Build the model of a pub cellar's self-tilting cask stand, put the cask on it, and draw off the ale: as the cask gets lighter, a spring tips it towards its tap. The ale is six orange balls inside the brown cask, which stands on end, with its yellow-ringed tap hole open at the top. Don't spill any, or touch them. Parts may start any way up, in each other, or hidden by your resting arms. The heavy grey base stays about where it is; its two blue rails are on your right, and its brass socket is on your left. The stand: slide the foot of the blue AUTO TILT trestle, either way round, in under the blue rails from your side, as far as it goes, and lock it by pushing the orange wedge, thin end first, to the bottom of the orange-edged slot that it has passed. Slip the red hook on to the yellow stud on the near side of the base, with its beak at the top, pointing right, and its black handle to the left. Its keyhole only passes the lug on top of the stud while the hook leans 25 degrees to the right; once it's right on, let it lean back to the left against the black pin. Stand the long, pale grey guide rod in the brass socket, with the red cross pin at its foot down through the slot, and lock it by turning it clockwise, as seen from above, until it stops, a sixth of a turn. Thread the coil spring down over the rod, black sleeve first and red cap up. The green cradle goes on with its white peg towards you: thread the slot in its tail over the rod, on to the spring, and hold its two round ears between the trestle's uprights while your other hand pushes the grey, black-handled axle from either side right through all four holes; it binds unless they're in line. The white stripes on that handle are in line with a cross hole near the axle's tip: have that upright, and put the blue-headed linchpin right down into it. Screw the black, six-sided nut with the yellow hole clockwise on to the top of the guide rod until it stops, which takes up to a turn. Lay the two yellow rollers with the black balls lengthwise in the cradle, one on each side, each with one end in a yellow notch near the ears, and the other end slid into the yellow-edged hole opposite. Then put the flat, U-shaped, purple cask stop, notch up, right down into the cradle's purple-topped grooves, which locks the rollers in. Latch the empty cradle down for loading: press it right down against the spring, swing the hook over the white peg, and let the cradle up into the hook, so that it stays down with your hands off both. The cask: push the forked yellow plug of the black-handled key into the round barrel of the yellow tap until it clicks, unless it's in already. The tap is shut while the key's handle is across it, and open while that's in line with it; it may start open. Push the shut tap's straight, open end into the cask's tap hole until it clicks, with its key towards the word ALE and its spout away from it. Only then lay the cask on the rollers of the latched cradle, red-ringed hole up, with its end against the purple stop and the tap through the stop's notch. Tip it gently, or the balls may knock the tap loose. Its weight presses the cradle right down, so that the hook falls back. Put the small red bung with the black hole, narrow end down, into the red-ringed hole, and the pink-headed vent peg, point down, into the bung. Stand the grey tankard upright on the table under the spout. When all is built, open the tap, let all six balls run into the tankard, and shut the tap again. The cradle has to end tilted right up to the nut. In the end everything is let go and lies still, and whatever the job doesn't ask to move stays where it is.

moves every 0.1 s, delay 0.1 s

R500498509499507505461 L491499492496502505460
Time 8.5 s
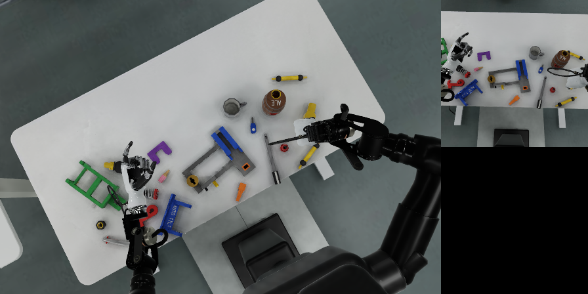C583 R581811296557574464423564508089e629730276 L445806283536444575429535561094e454777174

R499496518498513510461 L483498484492503511460
R502494533496524517486 L466495471485505520482
R502492541495531522500e518503493 L457495462480507526500
R506492548495535523500e516504494 L447491457479507530500
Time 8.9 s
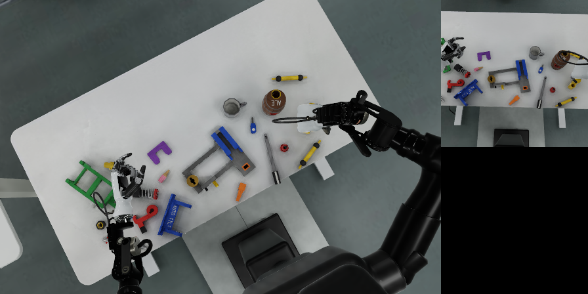C583 R579809305531580449416548524051e633732274 L437806275551466579427531561053e449767168

R503488550495535525500 L449492456478507530500
R505492549494535524500 L448491456478507530500
R507496547494535523500 L448491456478507530500
R506497542494532522500 L452490461480506527500
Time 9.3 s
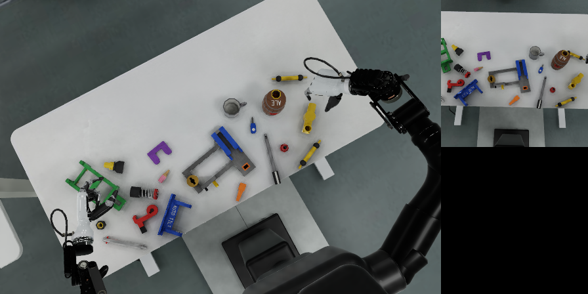C583 R577803325471575441425520563051e638736273 L418804256565519574424518562053e444750159

R507499538494529519500 L458491466483506524500
R506501527496521513500 L470493476488504517500
R504503516497513508500 L480494485492502511500
R502502507498506504500 L491498493496501506500
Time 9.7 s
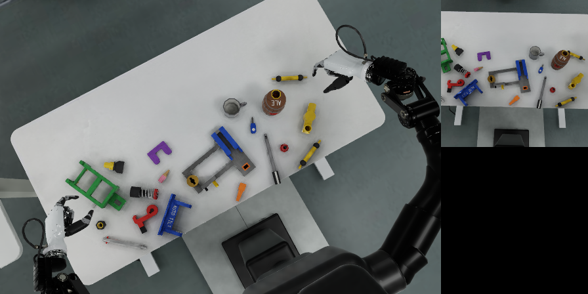C583 R579800339434559454449509585051e640741273 L403802244559554560425510565053e444742156

R502502502 L496498498
hold
hold
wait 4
L513505500501504503460
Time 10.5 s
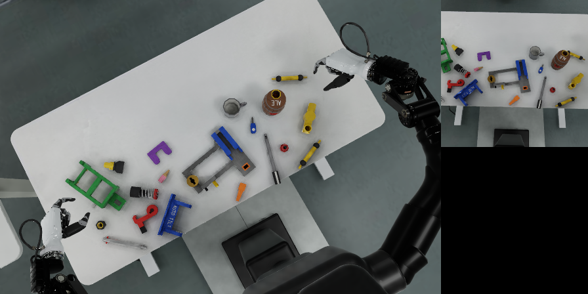C583 R579801341431557456452509587051e640742273 L402801243557557559425509565053e444741155

L526510500501508506460
L546519499501515510478
L559524500502519514492
L568527500502521514500
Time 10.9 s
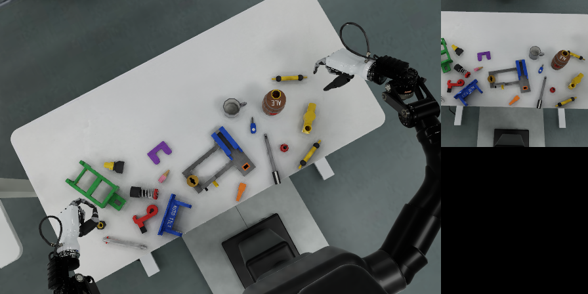C583 R579801341431557456452509587051e640742273 L415806243557564551435497576000e445740152

L568527500503521514500
L568527499503520514500
L569528499502520515500
L571528501502521515500
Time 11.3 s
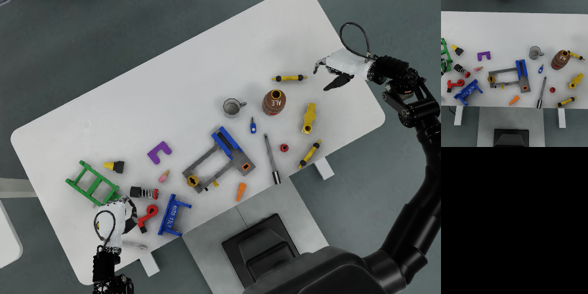C583 R579801341431557456452509587051e640742273 L442817244553576537464482591000e445741150

L571527502502521514500
L570527501502521514500
L571527501502522514500
L570527501502521514500
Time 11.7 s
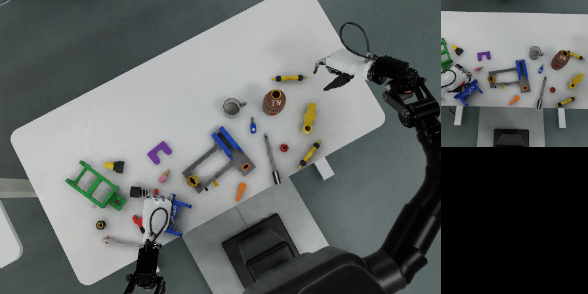C583 R579801341431557456452509587051e640742273 L470828245542587524499474597000e444747158

L569526501502520514500
L547532500501513508500
L526537500500507502500
L508535499
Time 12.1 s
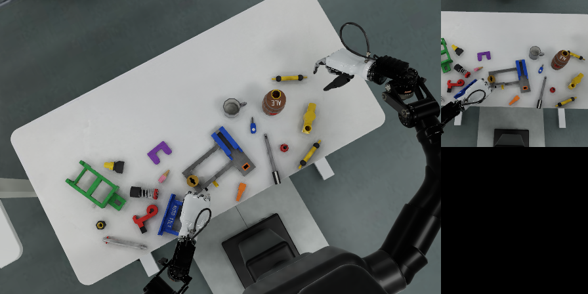C583 R579801341431557456452509587051e640742273 L492840246532593518525473593000e446757170

L505527499
L502515499e504514497
L502505499e501508495
hold
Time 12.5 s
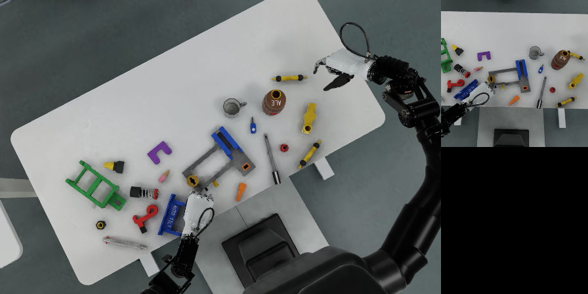C583 R579801341431557456452509587051e640742273 L494849245532593517526474593000e448764172

hold
hold
L500501500
hold
L500502500
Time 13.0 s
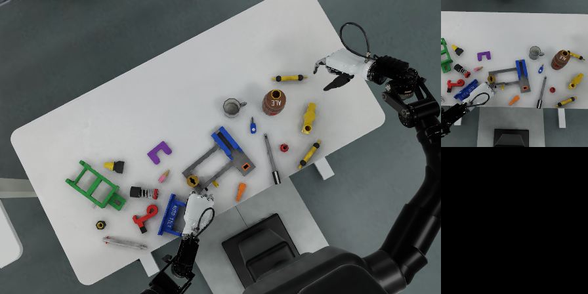C583 R579801341431557456452509587051e640742273 L494849245532593517526474593000e448765171

hold
L501501500
L501501501e501505495
L501502501e501506494
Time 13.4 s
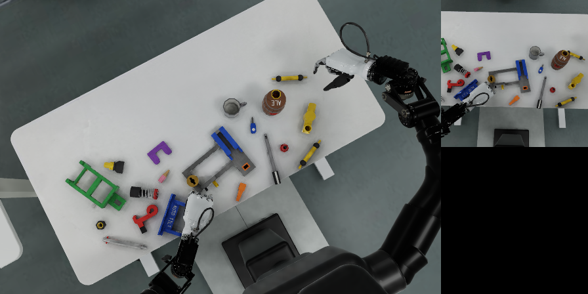C583 R579801341431557456452509587051e640742273 L493850245532593517526474593000e448765171

L500502499
hold
L500501500
L500501501
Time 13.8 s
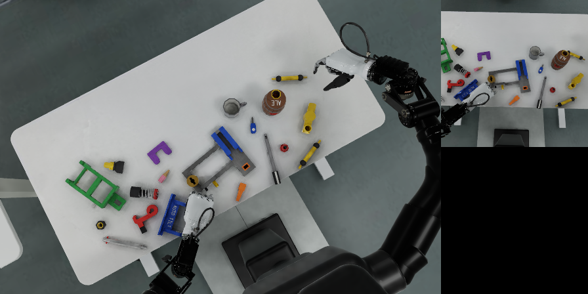C583 R579801341431557456452509587051e640742273 L494850245532593517526474593000e448766170

L500502501
hold
hold
L500501500
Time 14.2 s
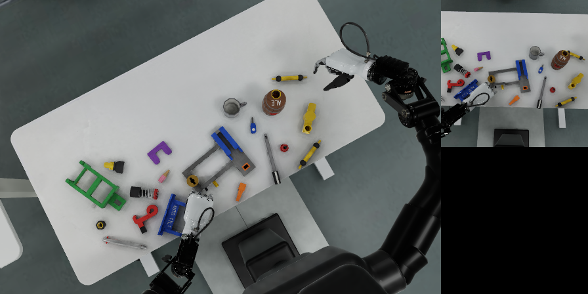C583 R579801341431557456452509587051e640742273 L493851245532593517526474593000e449767170

L500502500e501505495
Le501505495
L500502499
L499502500
L499502500
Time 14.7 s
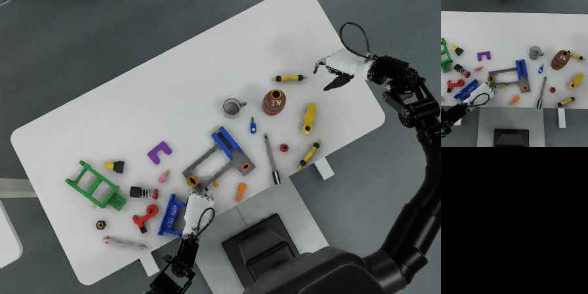C583 R579801341431557456452509587051e640742273 L494851245532593517526474593000e449768169

L500500500
hold
L500499500
L500499500
hold
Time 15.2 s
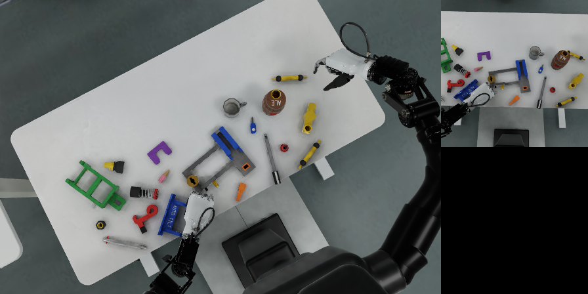C583 R579801341431557456452509587051e640742273 L494851245532593517527474593000e449768169

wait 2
L497493500496500505529
L495485501492499511529
L487478502488499521517
L480476501485500528505
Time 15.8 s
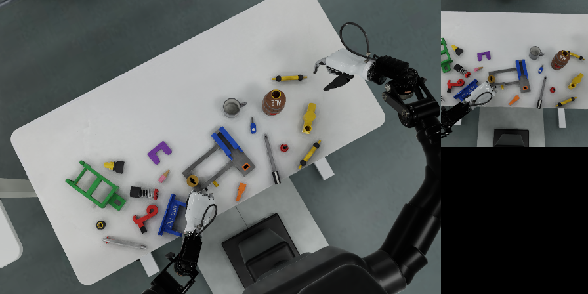C583 R579801341431557456452509587051e640742273 L491849244519598507528488595021e448764172

L476474501489500528500
L474476499492500526500e504495515
L479487498494500519500e504505507
L487497499497500512500
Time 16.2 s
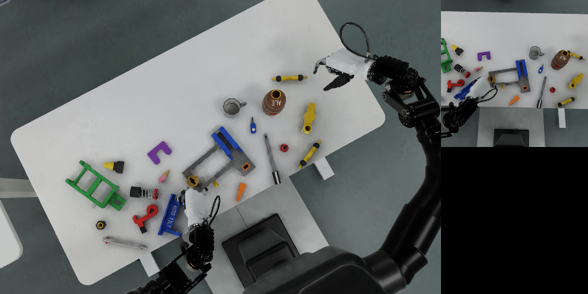C583 R579801341431557456452509587051e640742273 L480840243480597490526516595022e448758179

L494502498498500506500
hold
hold
hold
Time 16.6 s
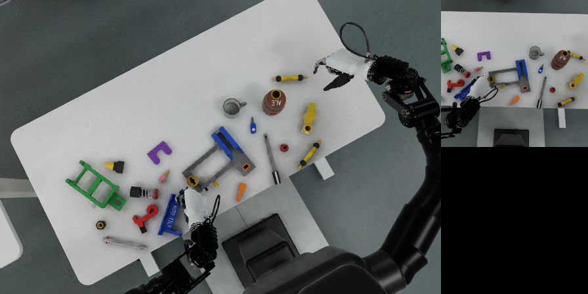C583 R579801341431557456452509587051e640742273 L477840243472595487524520595022e449760181

L496508502
L492516503
L492519502
L492519502e502515492
L493516502e502516491
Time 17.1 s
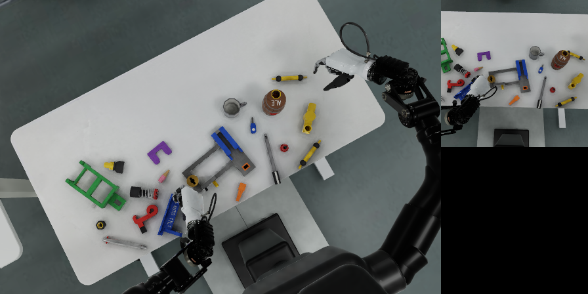C583 R579801341431557456452509587051e640742273 L474845244472595488524519595022e450762181

L494514500
L498507501500500499474
L500502500500500499474
L501501499500500500493
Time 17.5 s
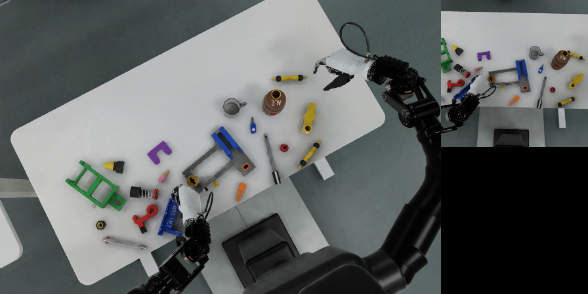C583 R579801341431557456452509587051e640742273 L472849245472595487524520595011e450765179

L501501499500500500493
L501501499499500500493
hold
hold
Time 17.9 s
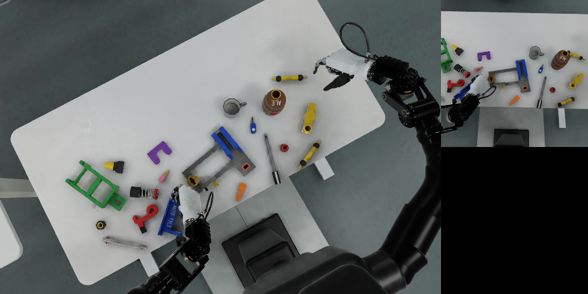C583 R579801341431557456452509587051e640742273 L472849245472595487524520595011e450765179

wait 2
L500486500
L500472500
L497466503
L497470503e495492489
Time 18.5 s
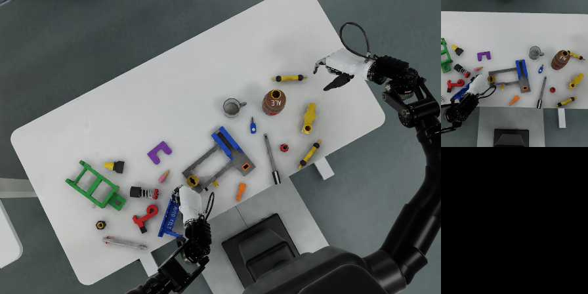C583 R579801341431557456452509587051e640742273 L473843244473595486524521595011e449763178

L497482502e497499491
L498494501
L498499500
L498498501
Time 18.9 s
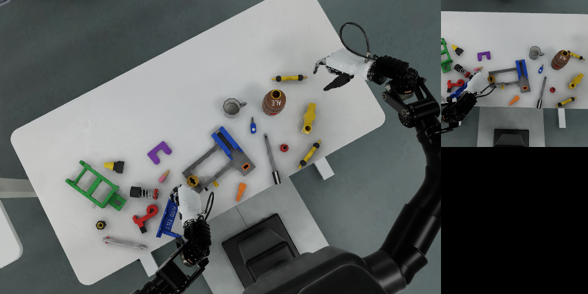C583 R579801341431557456452509587051e640742273 L473837244473595486524521595011e448761176

L498498501
L498498501
L498499501
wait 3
L507493506502497493493
L515486512503493486493
L526482521505488475493
L535482528507485467493
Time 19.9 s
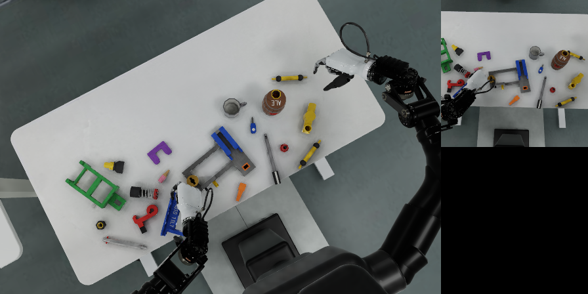C583 R579801341431557456452509587051e640742273 L477833248489599488519514597011e448761175

L536484530508483464493
L540488530507483463493e508526496
L541492530507483463493e512531498
L542494530507483462493
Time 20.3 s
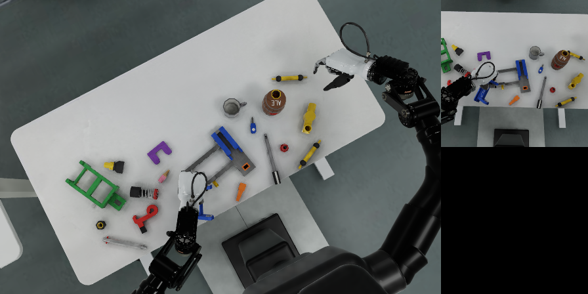C583 R579801341431557456452509587051e640742273 L494826263547588507493495600011e451770174

L542497529507484462493
L542498530507484462493
L543502528507483462493
L543504528507483463493
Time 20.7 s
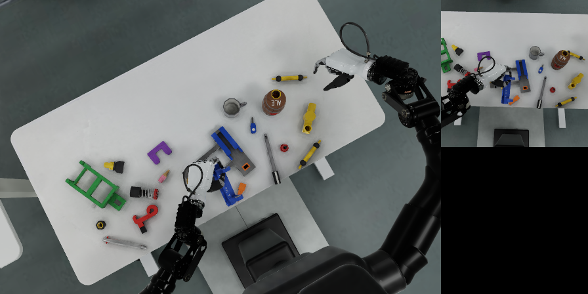C583 R579801341431557456452509587051e640742273 L508824275579554530468494595011e459783174

L536514522505488470493
L528520517504491477493
L515521509501495488493
L508519502500499496493
